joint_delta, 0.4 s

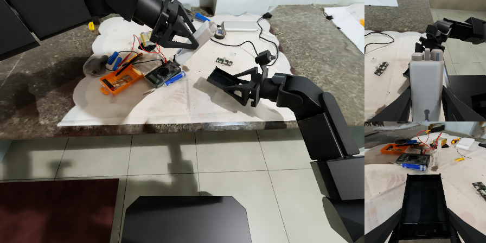R joints -16 24 9 -90 -43 47 41, 570 -132 60, 50 79 -36, 84 -54 -3, 58. L joints 77 -31 -82 79 86 -45 -36, 573 -4 205, -9 -85 -52, -99 5 9, 41. Torso joints 122. Base. Camera 217 23 438, 50 0 -87, 0 -100 0

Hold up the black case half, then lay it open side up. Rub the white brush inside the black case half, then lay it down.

R523541463479498446545487 L536496427583508707363487 B500500500
